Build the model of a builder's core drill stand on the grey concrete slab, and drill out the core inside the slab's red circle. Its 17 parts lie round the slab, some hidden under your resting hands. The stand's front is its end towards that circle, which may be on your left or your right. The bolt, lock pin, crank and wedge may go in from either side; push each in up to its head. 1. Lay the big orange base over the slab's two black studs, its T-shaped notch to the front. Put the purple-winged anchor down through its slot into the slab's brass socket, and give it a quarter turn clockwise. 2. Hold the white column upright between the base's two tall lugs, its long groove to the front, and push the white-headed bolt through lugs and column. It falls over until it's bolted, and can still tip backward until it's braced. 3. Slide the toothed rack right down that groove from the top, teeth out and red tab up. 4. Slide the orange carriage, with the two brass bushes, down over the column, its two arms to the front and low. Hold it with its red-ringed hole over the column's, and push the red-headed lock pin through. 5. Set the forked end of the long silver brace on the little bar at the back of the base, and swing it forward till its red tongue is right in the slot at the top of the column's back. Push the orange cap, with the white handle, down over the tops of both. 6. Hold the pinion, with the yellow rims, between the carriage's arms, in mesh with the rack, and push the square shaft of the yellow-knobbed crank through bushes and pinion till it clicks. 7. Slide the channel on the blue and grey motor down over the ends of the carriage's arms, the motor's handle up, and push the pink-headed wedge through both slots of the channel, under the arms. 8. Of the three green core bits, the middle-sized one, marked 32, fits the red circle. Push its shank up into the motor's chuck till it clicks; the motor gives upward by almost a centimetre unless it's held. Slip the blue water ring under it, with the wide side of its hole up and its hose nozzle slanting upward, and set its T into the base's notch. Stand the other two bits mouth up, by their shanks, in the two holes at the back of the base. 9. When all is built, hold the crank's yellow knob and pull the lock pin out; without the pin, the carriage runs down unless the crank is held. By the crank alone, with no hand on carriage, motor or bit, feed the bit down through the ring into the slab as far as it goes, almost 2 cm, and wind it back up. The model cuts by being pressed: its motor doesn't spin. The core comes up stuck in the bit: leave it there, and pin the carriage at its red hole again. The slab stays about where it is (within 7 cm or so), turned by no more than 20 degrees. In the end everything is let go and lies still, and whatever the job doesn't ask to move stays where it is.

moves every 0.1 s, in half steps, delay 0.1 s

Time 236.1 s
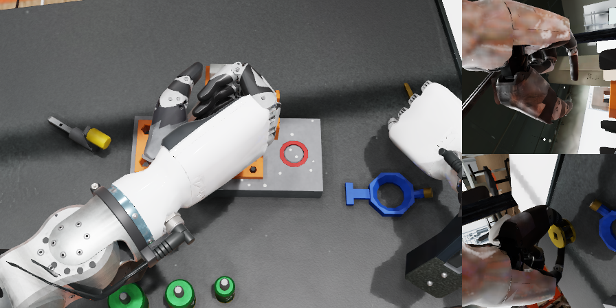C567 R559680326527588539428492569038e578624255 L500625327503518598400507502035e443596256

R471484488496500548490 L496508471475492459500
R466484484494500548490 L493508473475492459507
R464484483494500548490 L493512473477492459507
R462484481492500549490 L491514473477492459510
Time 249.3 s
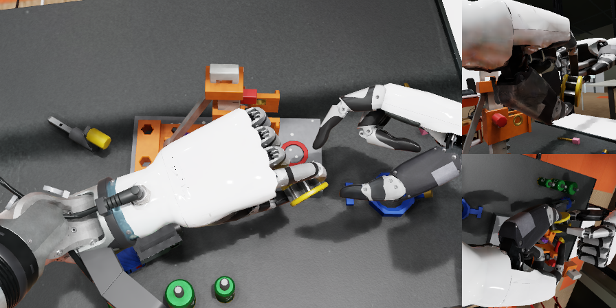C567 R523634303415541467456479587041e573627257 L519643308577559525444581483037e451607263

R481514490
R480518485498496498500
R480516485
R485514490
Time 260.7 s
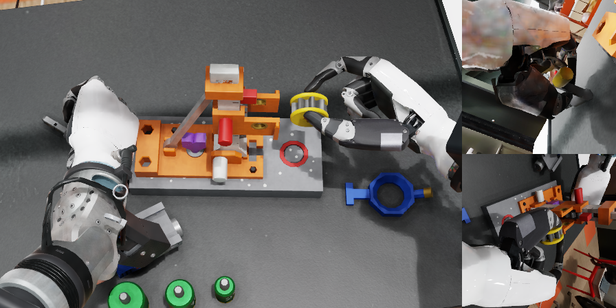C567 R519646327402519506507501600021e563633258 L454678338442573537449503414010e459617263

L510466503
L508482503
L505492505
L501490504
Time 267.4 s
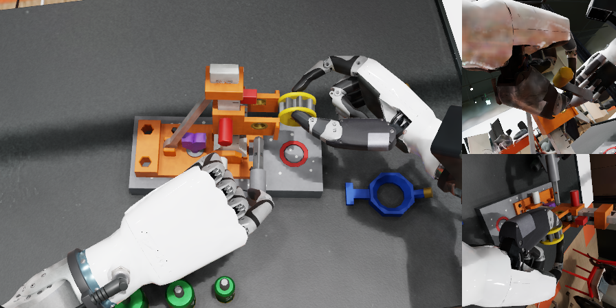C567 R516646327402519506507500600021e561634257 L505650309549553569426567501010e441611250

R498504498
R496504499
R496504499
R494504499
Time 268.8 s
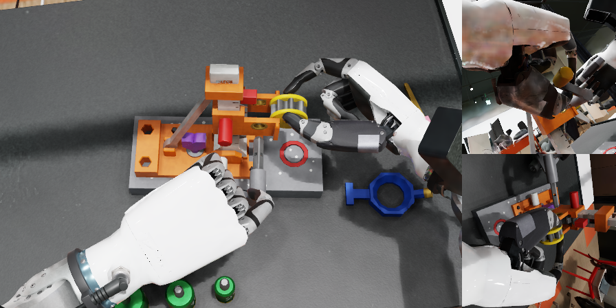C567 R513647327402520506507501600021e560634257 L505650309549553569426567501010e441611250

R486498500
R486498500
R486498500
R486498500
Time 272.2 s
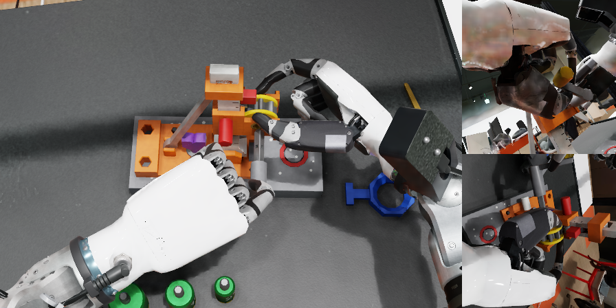C567 R506647327402520506507501600021e557635258 L506650312550554568426567501010e443612252

L496494514
L496494514
L496494516
L496492516503496504495
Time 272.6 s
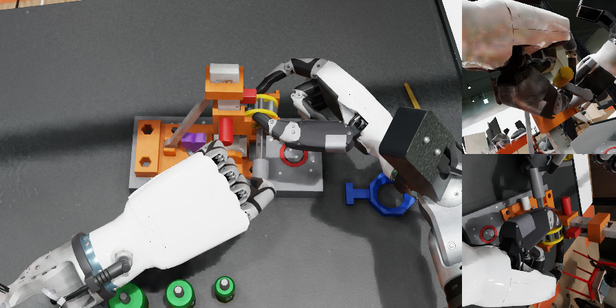C567 R506647328402520507507501600021e557635258 L506651312551554567426568501010e443612252

L496492518503496510495
L494494517502496498495
L492496517504496484495
L490496519505496495495
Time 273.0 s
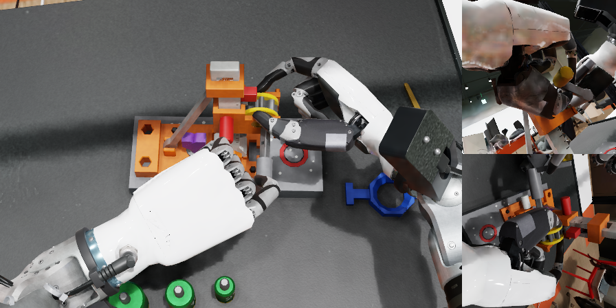C567 R506647328402520507508501600021e557635258 L507651313552553567428569501010e444612253

L489492521504494513495
L490490519505494511495
L487494521504494499495
L487494525504494497495
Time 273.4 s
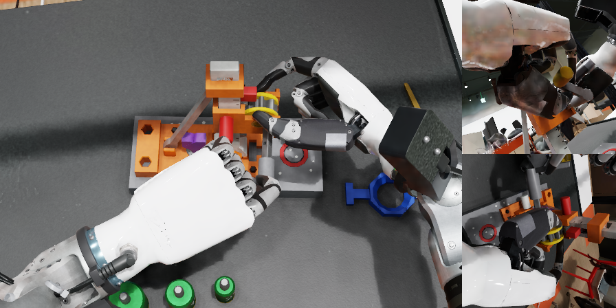C567 R506647328402520507508501600021e557635258 L508650313553554566427569502010e444612253

L487496525504494502495
L485494524505492505495
L487494525505492505495
L485494522505492505495
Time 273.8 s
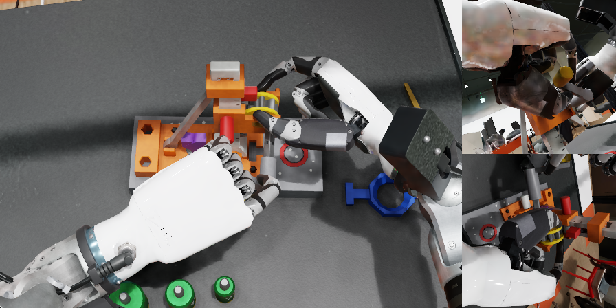C567 R507647328402520507508501600021e557635258 L508650313554553565428570502010e444613253

L485494522505492505495
L485494522505492505495
L485494524505492505495
L485494522505492505495
L485494522505492505495
L485494522505492505495
L485494522505492505495
L485494524505492505495
L485494522505492505495
L485494522505492505495
L483492520505488505495
L480490518507484507495
L478488517509480507495
L476486517511480507495
R504500502 L478486517511484505495
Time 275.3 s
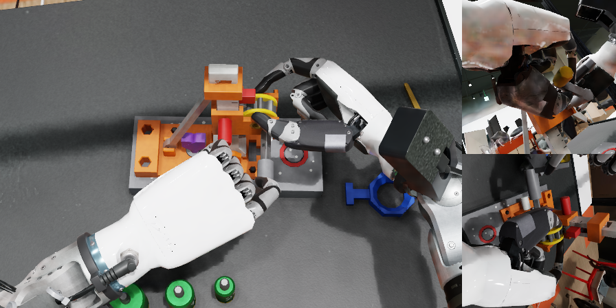C567 R506647327402520506506501600021e557635258 L507651312549555568427568498010e443613252

R503500504 L484484518510490503495
R504500502 L488486519508494501495
R504500502 L488488519508494503495
L485488520508494503495
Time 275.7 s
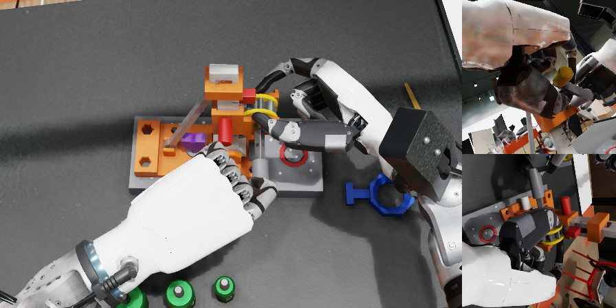C567 R506647327402520507507501600021e557635258 L506650312547554570426568498010e443613251

L488488519508494501495
L490488517506494501495
L490488515506494501495
L492488513506496501495
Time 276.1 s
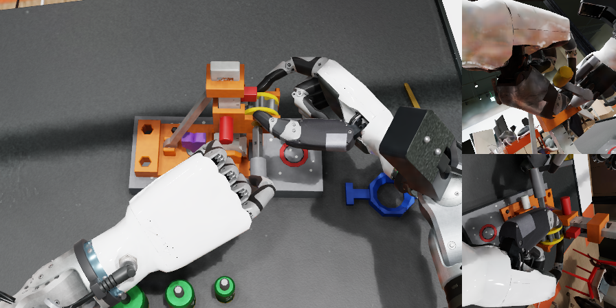C567 R506647328402520507508501600021e557635258 L505650313547554570426567498010e443612251

L492490513504496501495
L495492511
L495492509
L495494509
L495494509
L495494509
L495494509
L495494509
L495494509
L495494509
L495494509
L495494509
L495494509
L495494509
L495494509
L495494509
L495496509
L495496507
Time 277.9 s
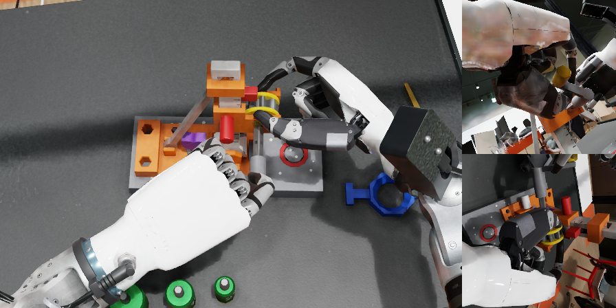C567 R507647328402520507508501600022e557635258 L505649313547553571426568498010e443612251

L495496507
L495496507
L495496507
L495498507
L497496508
L495498507
L495498507
L495500507
L495502505
L496506501
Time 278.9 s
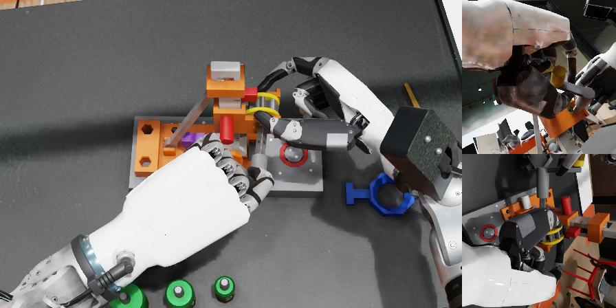C567 R507647328402520507508501600022e557635258 L505647314547551573427568500010e443612251

L498510502
L498510500
L498512500
L498512500
L498512500
L498512502499496504495
L498510504503494504495
L497510506505492505495
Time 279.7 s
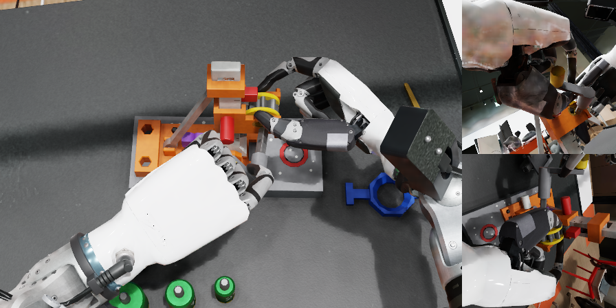C567 R507647328402520507508501600022e557635257 L505647314546549574427568500010e443612251

L495508509508492503495
L495508511504492502495
L492506515501494504495
L492506517499494504495
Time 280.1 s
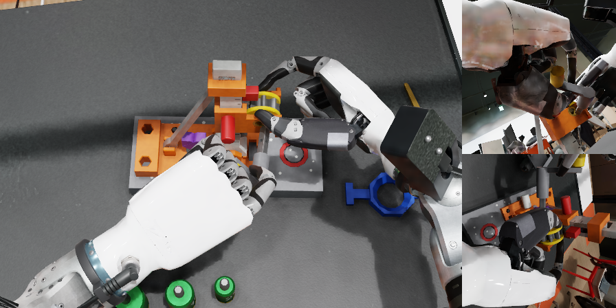C567 R507647328402520508508501600022e557635257 L505647314545547576427568502010e443614251

L492506517499494504495
L491506521499494504495
R496500498 L491506523498494504495
R496500498 L491504525498492504495
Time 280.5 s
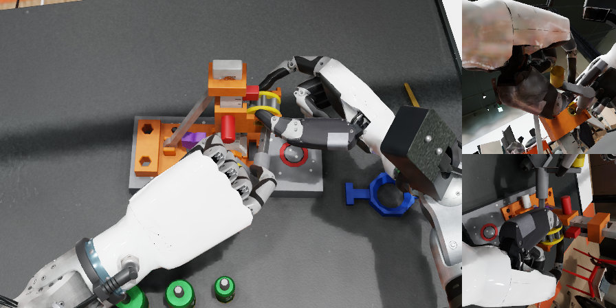C567 R507647328402520508508501600022e557635257 L506648314547547575427568503010e444614251

L487502525499490504495
L487500527500490512495
L487498527499490520495
R496500498 L485500526501490510495
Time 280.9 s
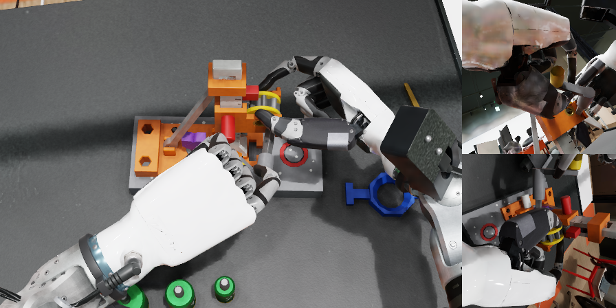C567 R507647328402520508509501600022e557635257 L507648315546550574425566503010e444614252

R496500498 L483502526502488496495
R496500498 L480502528504488484495
R496500498 L480502528500488482495
R496500498 L484500530500488502495
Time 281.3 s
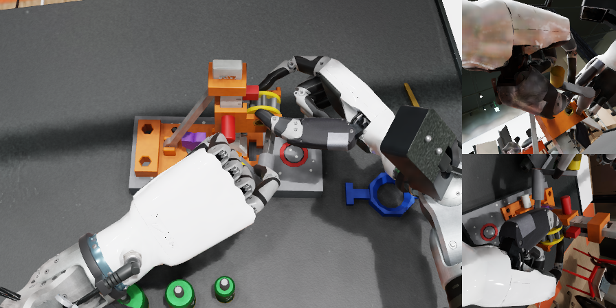C567 R507647328402520508509501600022e557635258 L506648315549546574429571504010e444614252

R496500498 L488496531501488524495
R496500498 L486498530502488518495
R496500498 L482502530502486500495
R496500498 L480502534502486496495
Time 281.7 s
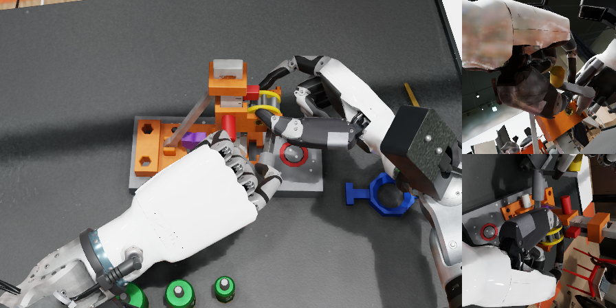C567 R507647328402520508509501600022e557635258 L507648315548548573427568504010e444614252

R496500498 L483498536502486502495
R497500496 L484498534501486508495
R497500496 L484498534501486508495
R497500496 L484498534501486506495
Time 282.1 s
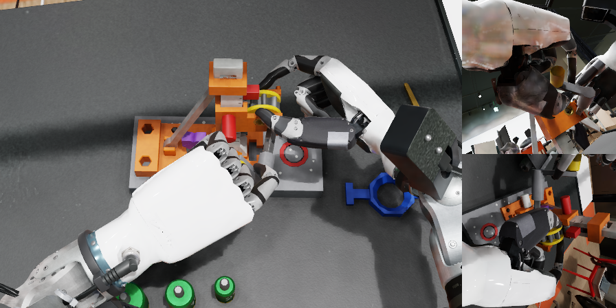C567 R507647328402520509509501600022e557635258 L507648315549547573428569504010e445614252

R497500496 L484498534501486506495
R497500496 L484498534501486506495
R497500496 L484498534501486506495
R497500496 L484498534501486506495
R497500496 L484498534501486506495
R497500496 L484498532501486506495
R497500496 L484498532501486506495
R497500496 L484498532501486506495
R497500496 L484498532501486506495
R497500496 L484498532501486506495
R497502496 L484500528509478505495
R497500496 L485500524516472502495
R497502496 L485500520524468501495
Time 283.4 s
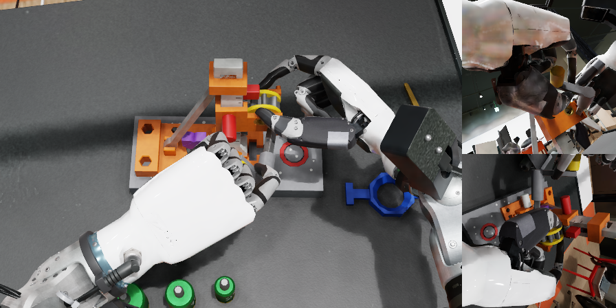C567 R507647328402520509509501600022e557635258 L507649315546543578428569503010e446617251

R497500496 L486498518524466501495
R497502496 L484496516526466501495
R497502496 L482492516526468501495
R497502496 L480490518520476503495
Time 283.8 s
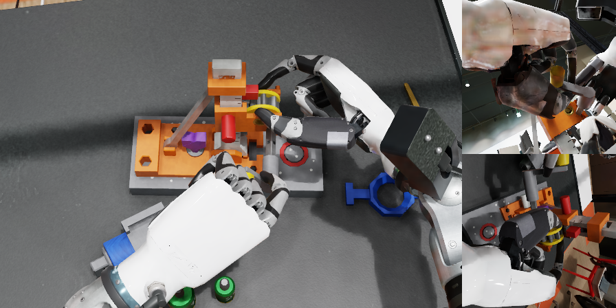C567 R507647328402520508509500600022e557635258 L508650313537535586429571502010e448622249

R499504496 L477488519514482504495
R499502496 L477488521508486503495
R499504496 L477488521508488503495
R499504496 L477488521508488503495
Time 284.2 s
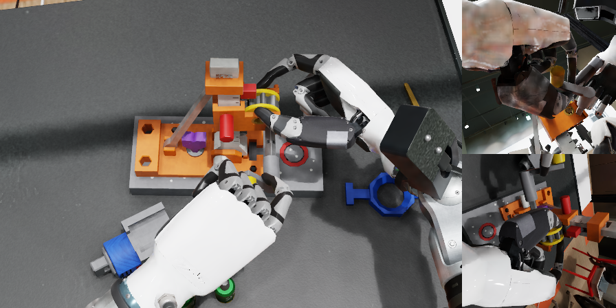C567 R507647328402519508509500600022e557635258 L508650313535532588429570502010e449625248

R499504496 L477488521506488503495
R499504496 L477488521506488503495
R499504496 L477488521506488503495
R499504496 L477488521506488503495
R499504496 L477488521506488503495
R499504496 L477488521506488503495
R499504496 L477488521505488505495
R499504496 L477488521505488505495
R499504496 L475486521505488505495
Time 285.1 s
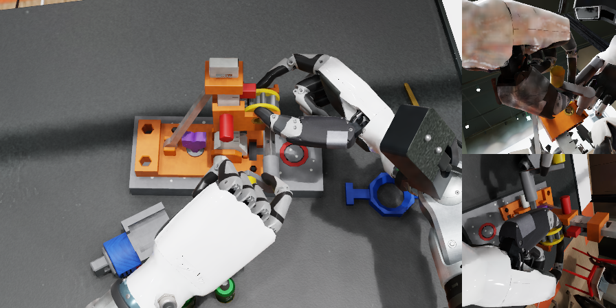C567 R507647328402519508509500600022e557635258 L508650313535532588429570502010e449625248

R499504496 L475484521507490507495
R499504496 L473482521507490509495
R499504496 L473482521507490511495
R499504496 L475484523505488509495
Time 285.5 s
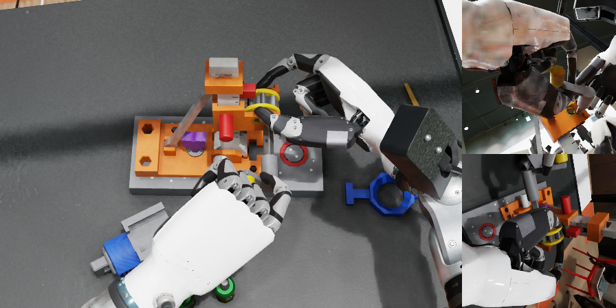C567 R507647328402519508509500600022e557635258 L507649313534533588427569503010e448624248

R499504496 L477488525505488505495
R499504496 L476488527505488505495
R499504496 L476488529505488505495
R497504496 L476488531506488503495
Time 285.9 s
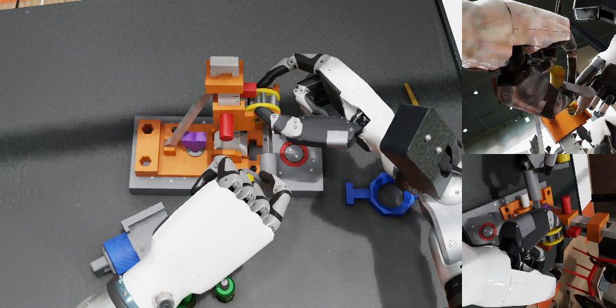C567 R507647329402519509509500600022e557635258 L507649313534533588426568503010e448623249

R497504494 L476488533506488503495
R497504494 L475488535506488503495
R497504494 L475488537504486502495
R497504494 L477484537504486515495
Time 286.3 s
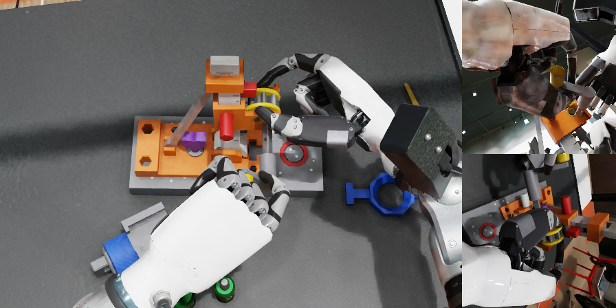C567 R507647329402519509509501600022e557635258 L507649313535532588427568505010e448622249

R497504494 L477482539503484525495
R497504494 L477484537504484513495
R497504494 L475488537505484491495
R497504492 L473488539507484477495
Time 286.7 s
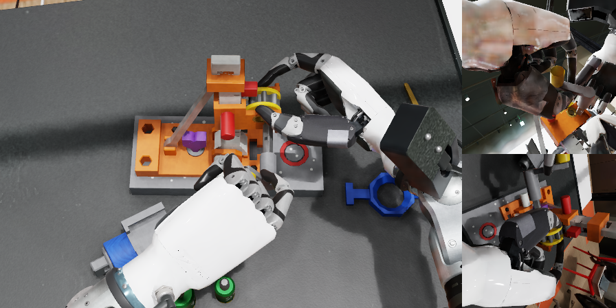C567 R507647329402520509510501600022e557635258 L508649314534534588424564505010e448622250

R495504491 L473488539506484472495
R495504491 L475486541503484490495
R495504491 L479484542503484510495
R495504491 L479484540501484524495
